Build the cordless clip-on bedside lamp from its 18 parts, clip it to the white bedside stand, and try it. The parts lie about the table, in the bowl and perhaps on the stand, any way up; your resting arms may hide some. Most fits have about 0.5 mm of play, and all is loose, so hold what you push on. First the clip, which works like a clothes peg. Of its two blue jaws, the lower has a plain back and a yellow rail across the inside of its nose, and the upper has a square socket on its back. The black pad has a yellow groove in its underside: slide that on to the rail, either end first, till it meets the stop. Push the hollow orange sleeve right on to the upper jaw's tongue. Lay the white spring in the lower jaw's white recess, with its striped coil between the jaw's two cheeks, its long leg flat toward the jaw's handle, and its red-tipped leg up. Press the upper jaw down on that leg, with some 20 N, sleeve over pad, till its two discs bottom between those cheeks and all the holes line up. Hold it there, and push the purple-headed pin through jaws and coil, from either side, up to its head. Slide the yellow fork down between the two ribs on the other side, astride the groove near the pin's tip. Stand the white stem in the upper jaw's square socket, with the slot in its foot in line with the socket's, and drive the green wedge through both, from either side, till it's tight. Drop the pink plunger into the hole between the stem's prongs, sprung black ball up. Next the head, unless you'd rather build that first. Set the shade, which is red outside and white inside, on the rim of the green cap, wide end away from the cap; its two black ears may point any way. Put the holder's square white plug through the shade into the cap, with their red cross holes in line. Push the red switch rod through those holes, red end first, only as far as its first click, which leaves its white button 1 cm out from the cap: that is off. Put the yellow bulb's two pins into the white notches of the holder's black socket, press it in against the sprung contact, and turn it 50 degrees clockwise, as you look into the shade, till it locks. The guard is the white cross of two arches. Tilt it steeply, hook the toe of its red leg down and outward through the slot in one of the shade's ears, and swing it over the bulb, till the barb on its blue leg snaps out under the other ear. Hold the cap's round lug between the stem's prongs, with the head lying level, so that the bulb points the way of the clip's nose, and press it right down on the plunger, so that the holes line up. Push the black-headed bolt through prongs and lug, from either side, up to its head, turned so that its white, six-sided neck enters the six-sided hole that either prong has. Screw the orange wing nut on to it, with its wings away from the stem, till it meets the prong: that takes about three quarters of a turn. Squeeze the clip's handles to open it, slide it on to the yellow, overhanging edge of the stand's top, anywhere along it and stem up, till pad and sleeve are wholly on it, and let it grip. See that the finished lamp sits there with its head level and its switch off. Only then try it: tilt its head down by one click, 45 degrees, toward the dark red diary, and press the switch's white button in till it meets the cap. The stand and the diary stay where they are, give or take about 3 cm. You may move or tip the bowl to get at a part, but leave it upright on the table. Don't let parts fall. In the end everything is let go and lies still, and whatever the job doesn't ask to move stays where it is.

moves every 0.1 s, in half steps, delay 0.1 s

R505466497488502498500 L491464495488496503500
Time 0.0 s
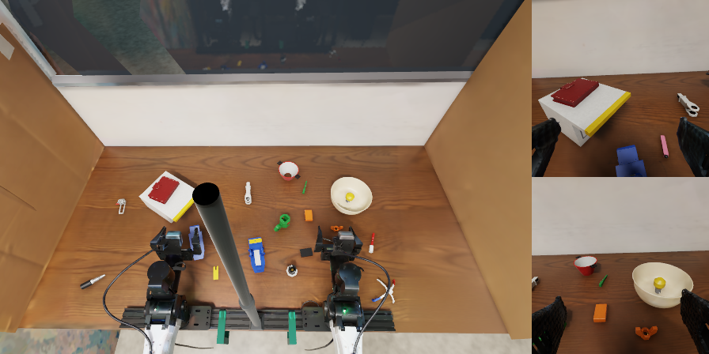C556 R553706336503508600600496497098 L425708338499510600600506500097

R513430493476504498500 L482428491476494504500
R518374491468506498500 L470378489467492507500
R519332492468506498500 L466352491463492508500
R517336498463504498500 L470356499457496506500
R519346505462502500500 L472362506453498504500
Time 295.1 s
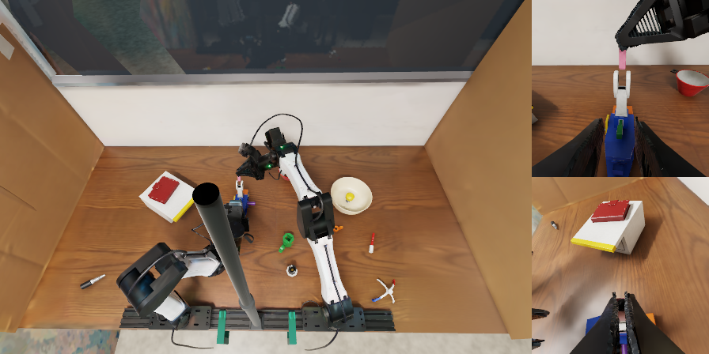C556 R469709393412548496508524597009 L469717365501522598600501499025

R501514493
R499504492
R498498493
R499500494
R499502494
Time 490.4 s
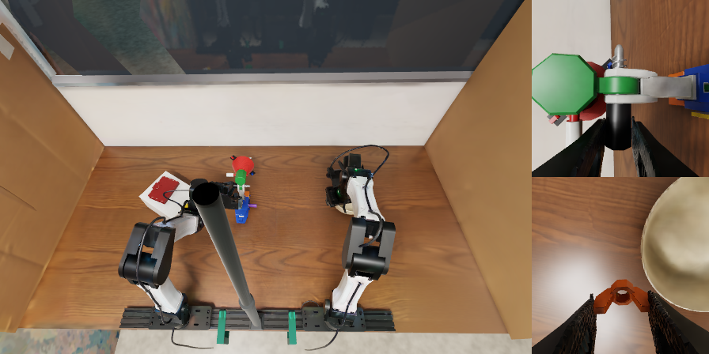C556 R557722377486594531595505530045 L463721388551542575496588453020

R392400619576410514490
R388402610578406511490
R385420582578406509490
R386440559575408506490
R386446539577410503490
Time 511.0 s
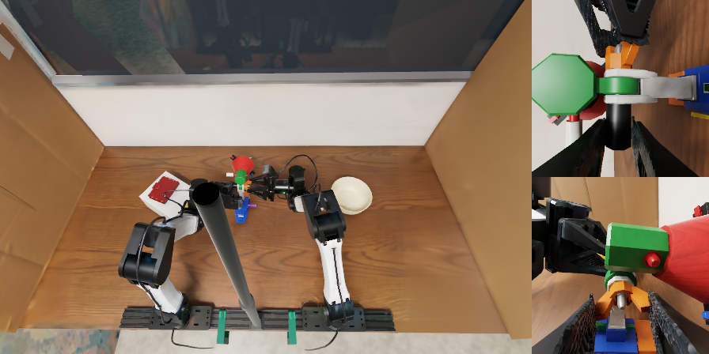C556 R479721387400505507508516598045 L463721388551543575496588453020

R497500497456504498490
R501500498454504499490
R503502500453504501490
R500500500500500500490
R500500500500500500490
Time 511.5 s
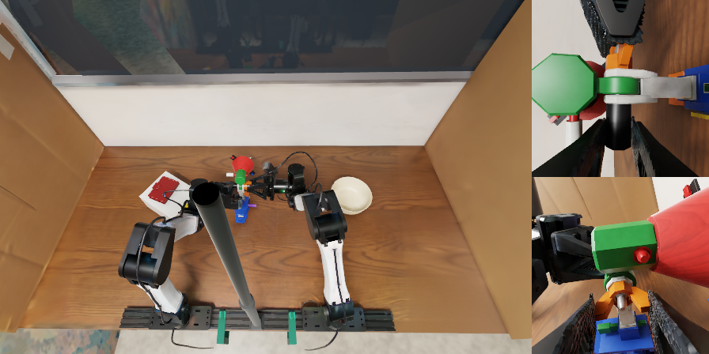C556 R479721387400506507509533594045 L463721388551543575496588453020

hold
hold
R500500500500500500514
R500500500500502500513
R502502501500502500511
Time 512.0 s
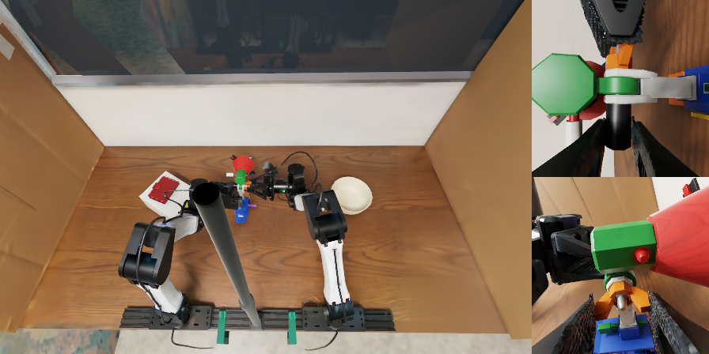C556 R479721387400506507509533594057 L463721388551543575496588453020

R500502500
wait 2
R525510492496500499500
R545516485494500498500
R543516481494500498500
R550502486 L500484500503500500490
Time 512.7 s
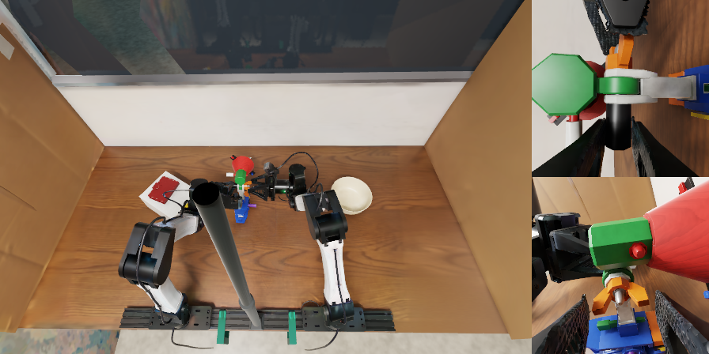C556 R483723387401507509511535593057 L463721388551543575496588453020

R542482490504496501500 L500470500506500499490
R536474490509494502500 L499460502507500498490
R527476488509494502500 L499452502507500498490
R516480487507494501500 L500446503508500499490
R510482488504494501500 L501440506510500498490
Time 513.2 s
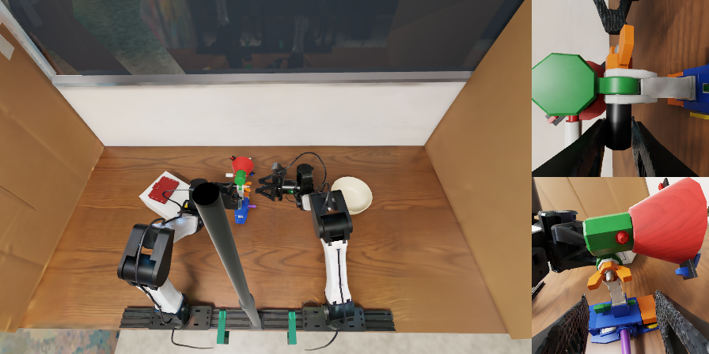C556 R488723388401507509511535593057 L463721387550545574495587451020

R507480488506496502500 L502436510512500497490
R509480489506496502500 L503432512512500497490
R509482489 L504426514512500497490
R508490491 L504422514512502497490
R505498491 L505422517515502497490
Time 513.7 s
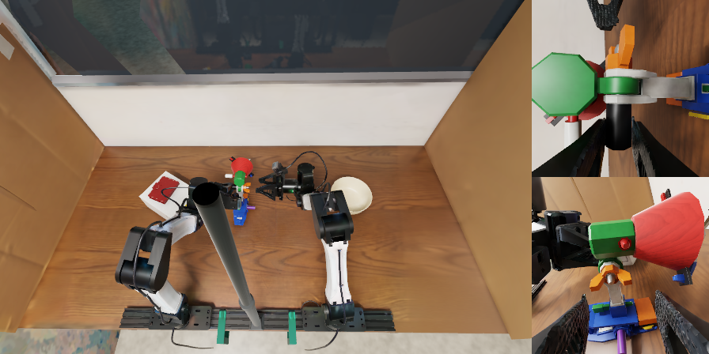C556 R488720387400506508509532594057 L462721386549549572495584446020

R503504493 L507424516519502495490
R501504496 L506424518521502493490
L506426518519502495490
L506426518519502495490
L506424518519502495490
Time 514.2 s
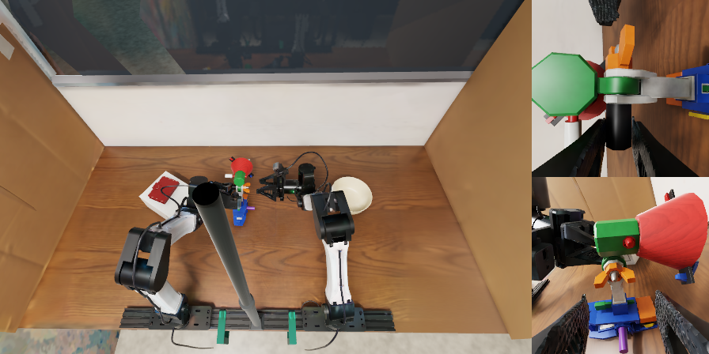C556 R489720386400506507509533594057 L462721386549550572494584446020

L507428516519502495490
L507438513518502494490
L505462507511502496490
L503488503
hold
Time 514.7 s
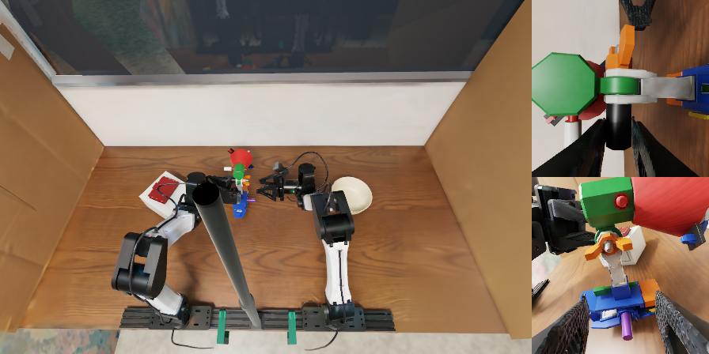C556 R489720386400506507509533594057 L463712389550542576496588453020

hold
hold
hold
hold
hold
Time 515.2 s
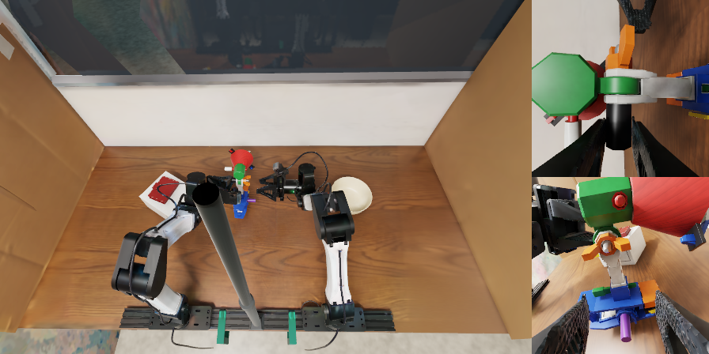C556 R489720386400506507509533594057 L463711388551542575496588453020

hold
L480490509497498500490
L458480517496496502490
L442476528493494502490
L441476532493496502490
R483510492489504504518 L445470533496498502490
R466522485479506507518 L448468533
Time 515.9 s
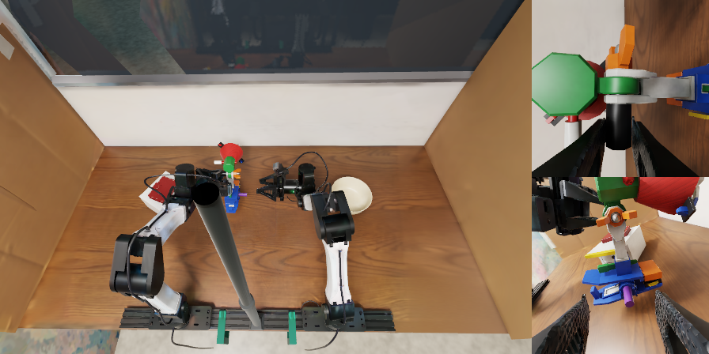C556 R489719386400505508509529595066 L451704394546544577499587451020

R446526477449518516509 L449474531494502501490
R431530471427526524500 L451478530492502501490
R418524468400536535500 L453468526494502501490
R413516474382546544500 L454456525499502502490
R412512478376554549500 L475472516
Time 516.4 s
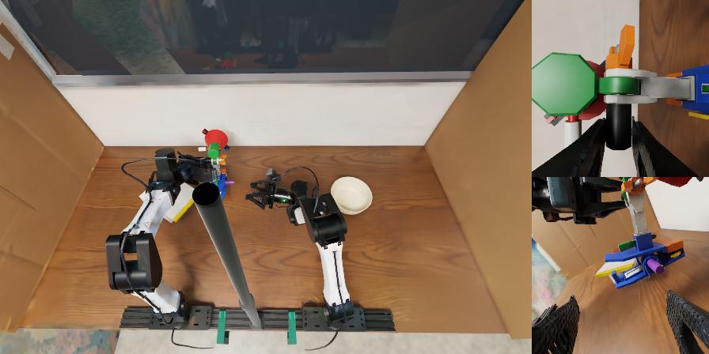C556 R475717376402494521514556582075 L439693401544545578501587450020

R414500482381560553500 L492496507
R421486490389566555500 L506524499493506499490
R428482494394572556500 L508534496490506500490
R443472511412564552500 L507532498490504500490
R454456525432558550500 L506532499490504500490
